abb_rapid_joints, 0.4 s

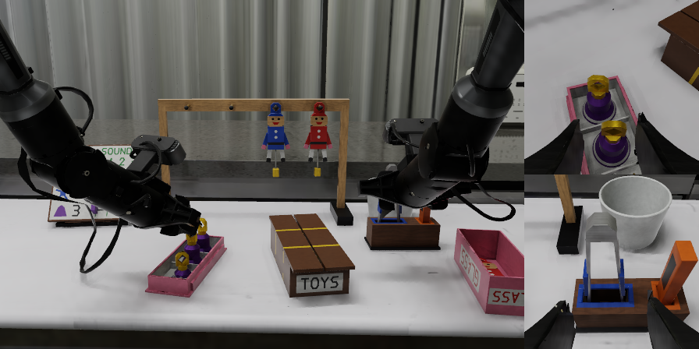R joints 7 106 -47 6 -23 -2, 462 -250 96, 85 5 -52, 6 -100 0, 50. L joints -25 108 -44 12 -24 -11, 397 81 73, 70 -41 -58, -50 -87 2, 34. Camera -271 -71 323, 97 5 -25, 5 -100 0
T_ROB_R: MoveAbsJ [6.8,105.7,-46.6,5.7,-23.5,-2.4], vmax, fine, tool0;
T_ROB_R: g_MoveTo 49.6;
T_ROB_L: MoveAbsJ [-25.3,108.3,-44.3,12.2,-24.1,-10.6], vmax, fine, tool0;
T_ROB_L: g_MoveTo 33.6;

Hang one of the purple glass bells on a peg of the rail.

T_ROB_R: g_MoveTo 50.4;
T_ROB_L: MoveAbsJ [-25.4,112.1,-46.0,12.6,-26.8,-9.3], vmax, fine, tool0;
T_ROB_L: g_MoveTo 34.0;
